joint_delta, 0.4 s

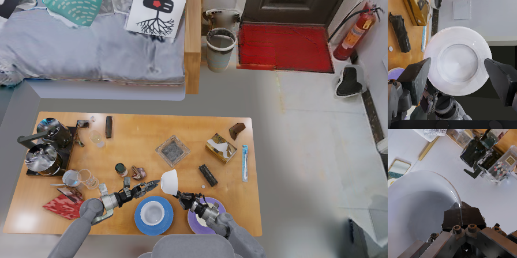R joints -65 68 -9 79 140 -36 -10, 386 96 217, 52 86 5, -56 38 -74, 5. L joints 70 -35 -7 -94 -109 36 26, 399 154 279, 46 -86 -21, 3 -22 98, 61. Camera 52 11 1510, 46 -2 -89, 1 -100 2

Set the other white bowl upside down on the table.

R500500500500500500500495 L463520568497476458501497
